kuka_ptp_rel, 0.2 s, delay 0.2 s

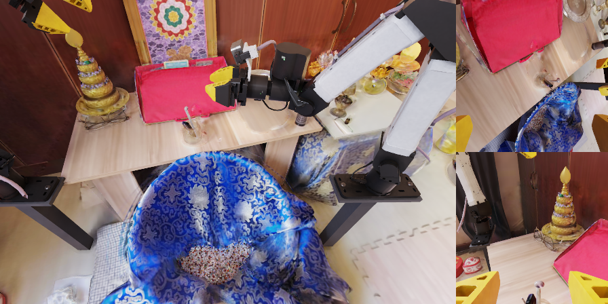R joints 59 96 37 60 -22 3, 178 -42 205, 15 99 1, 99 -15 -5, 50. L joints -37 76 98 -75 15 -34, 221 249 337, 32 -55 -77, -22 -84 50, 90. Camera -315 -68 500, 67 -2 -75, -2 -100 1

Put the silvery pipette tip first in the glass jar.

END
